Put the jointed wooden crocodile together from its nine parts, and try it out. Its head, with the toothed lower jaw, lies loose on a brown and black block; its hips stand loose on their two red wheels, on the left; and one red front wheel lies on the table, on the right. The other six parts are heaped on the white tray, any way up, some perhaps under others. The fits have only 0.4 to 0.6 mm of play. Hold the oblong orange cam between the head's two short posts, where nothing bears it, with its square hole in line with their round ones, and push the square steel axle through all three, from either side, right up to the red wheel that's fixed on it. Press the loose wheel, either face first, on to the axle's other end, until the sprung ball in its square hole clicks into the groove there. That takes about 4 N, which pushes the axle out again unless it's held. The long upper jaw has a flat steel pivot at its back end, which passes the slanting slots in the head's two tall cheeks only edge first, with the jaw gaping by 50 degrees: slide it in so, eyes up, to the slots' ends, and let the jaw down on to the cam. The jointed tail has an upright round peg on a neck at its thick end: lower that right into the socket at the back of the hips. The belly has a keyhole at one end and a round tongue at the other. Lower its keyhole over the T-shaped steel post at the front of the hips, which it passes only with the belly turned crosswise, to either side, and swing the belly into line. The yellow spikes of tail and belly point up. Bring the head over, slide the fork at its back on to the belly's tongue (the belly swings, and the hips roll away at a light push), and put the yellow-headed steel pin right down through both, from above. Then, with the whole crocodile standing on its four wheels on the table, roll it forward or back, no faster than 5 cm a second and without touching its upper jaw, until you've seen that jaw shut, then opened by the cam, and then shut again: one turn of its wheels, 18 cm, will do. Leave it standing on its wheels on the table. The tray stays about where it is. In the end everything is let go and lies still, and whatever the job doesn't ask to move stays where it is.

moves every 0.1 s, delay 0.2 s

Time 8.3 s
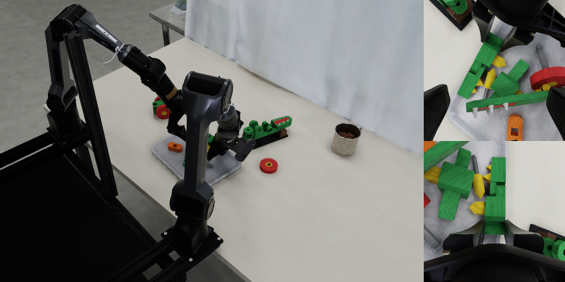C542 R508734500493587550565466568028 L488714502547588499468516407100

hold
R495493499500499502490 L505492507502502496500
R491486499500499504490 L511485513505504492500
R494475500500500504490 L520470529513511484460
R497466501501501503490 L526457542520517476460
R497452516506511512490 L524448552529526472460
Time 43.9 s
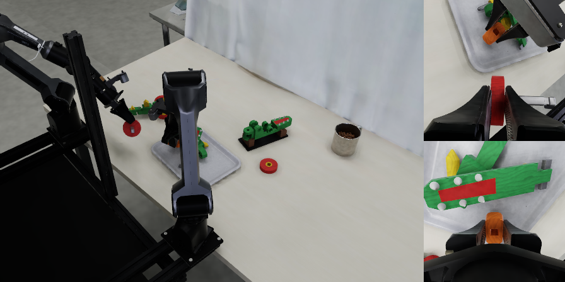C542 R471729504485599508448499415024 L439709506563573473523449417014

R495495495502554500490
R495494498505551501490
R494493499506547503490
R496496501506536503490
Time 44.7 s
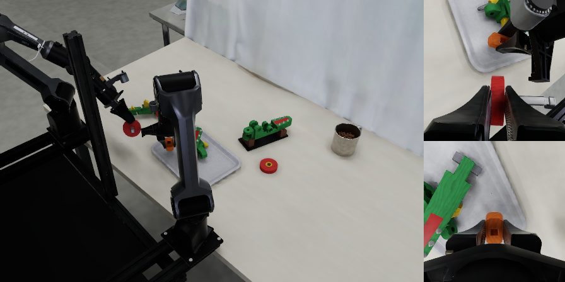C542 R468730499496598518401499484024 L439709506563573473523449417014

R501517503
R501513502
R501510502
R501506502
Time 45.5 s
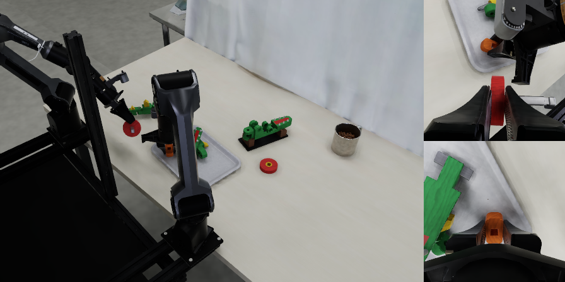C542 R468737500496598521401499485024 L439709506563573473523449417014

R501500502
R501500502
hold
R501501500500499500530
R500500500500500500530
R500500500500499500525
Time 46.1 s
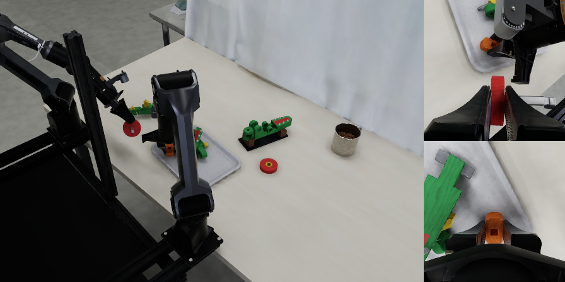C542 R468737500496598521401500485038 L439709506563573473523449417014

R500500500500500500506
hold
hold
hold
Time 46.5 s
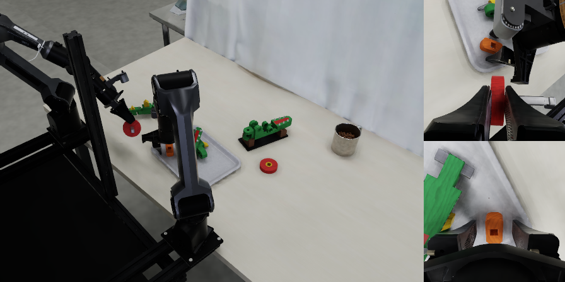C542 R468737500496598521401500485052 L439709506563573473523449417014

R499489498499499500500
R498478497
R498471495
R499467495
R498472496
R498478497
R498485498
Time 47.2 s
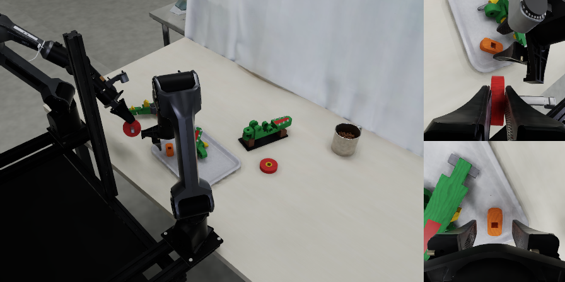C542 R468730499497598520401501483052 L439709506563573473523449417014

R498490499
R498492500
R498493500
R498493500
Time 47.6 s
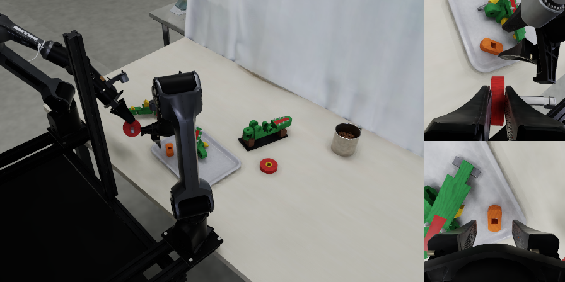C542 R468728498497598520401501484052 L439709506563573473523449417014

R498493500
R498494501
R499496501
hold
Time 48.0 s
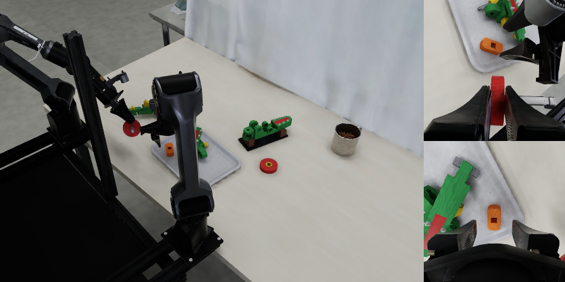C542 R468727498497598520401500484052 L439709506563573473523449417014

hold
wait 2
R499490502504499502500
R497479504507499503500
R493458507516498506490
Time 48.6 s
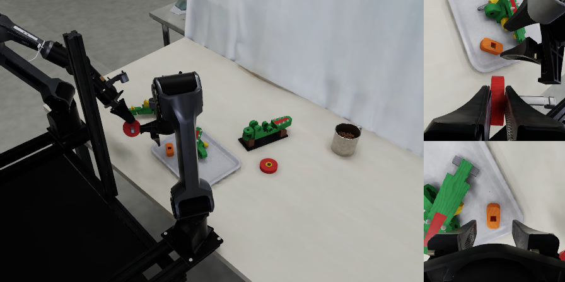C542 R468725498496598521401500483052 L440709506563573473523449417014

R490442507522498509490
R488429506529498512494
R485421504534497514500
R485419498539497516500
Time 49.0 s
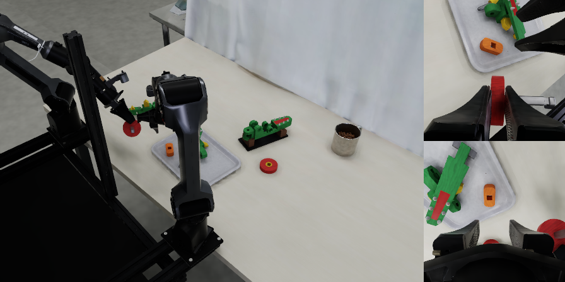C542 R464705501485588545402494480044 L440709506563573473523449417014

R486417494543497517500
R496455493538501513500
R505492495531506509500
R511538496512507501500
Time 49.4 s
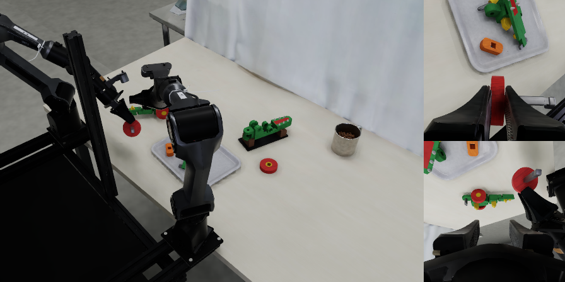C542 R461683499472561574404488474044 L440709506563573473523449417014

R514563497499507494500
R515571496490507490500
R515573493486506489500
R513561491486504491500
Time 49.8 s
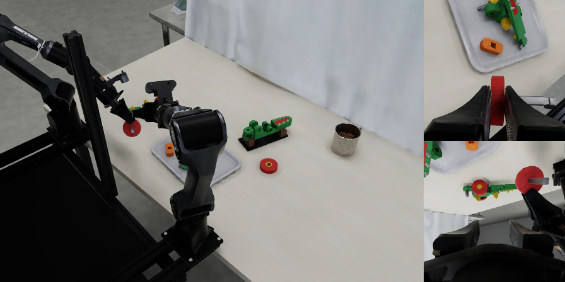C542 R464699497477557579403490479044 L440709506563573473523449417014

R511551490488503492500
R510543490490502493500
R510539489490501494500
R510536492491502495500
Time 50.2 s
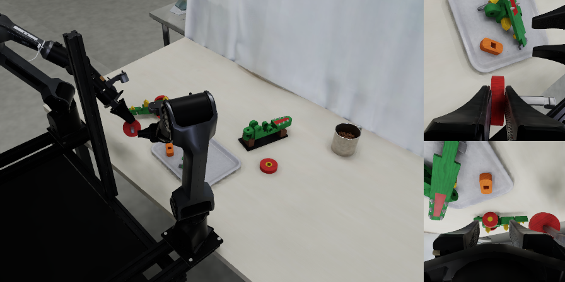C542 R467717493485571569401496484044 L440709506563573473523449417014

R509534496492502495500
R508527502496502496500
R507520507499502497500
R505511508
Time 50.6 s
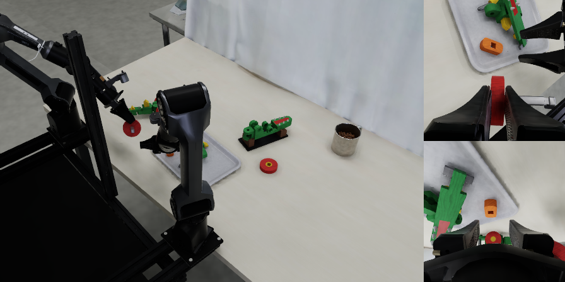C542 R469727491489577563401499484044 L439709506563573473523449417014

R503506506
R503503504
R503502503
R503502503
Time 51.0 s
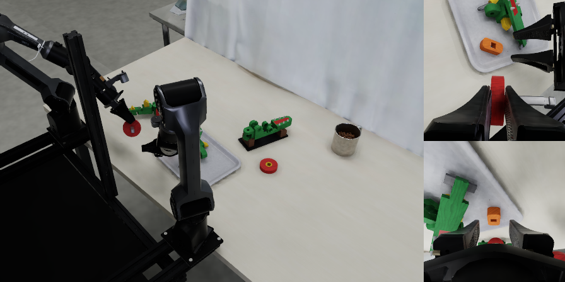C542 R469728492490577563401499485044 L440709506563573473523449417014

R503502503
R502502502
R501501502
hold
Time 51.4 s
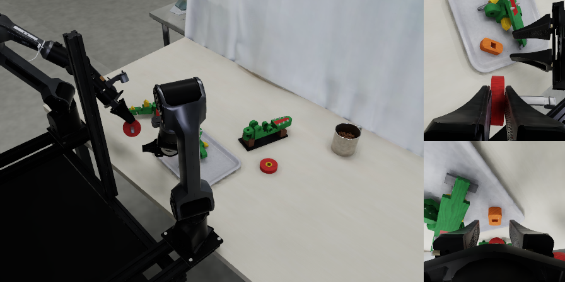C542 R469729493490577564401500485044 L440709506563573473523449417014

hold
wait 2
R499504505
R497509510
R497512512
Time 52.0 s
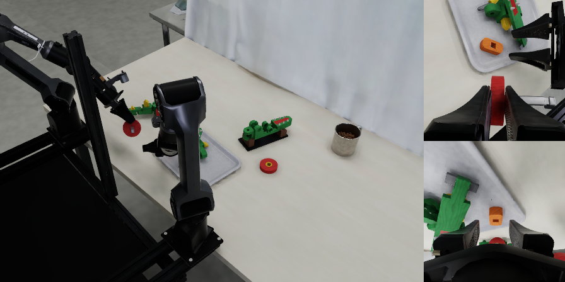C542 R470729493491576564401500486044 L440709506563573473523449417014

R497512512
R498511511
R498510510
R498509509
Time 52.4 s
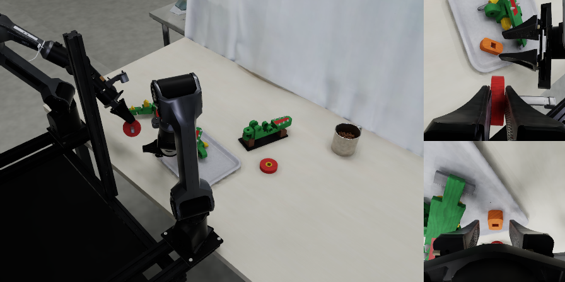C542 R469733497491577564401500486044 L440709506563573473523449417014

R499508508
R499505505
R500502502
R500500500500500500460
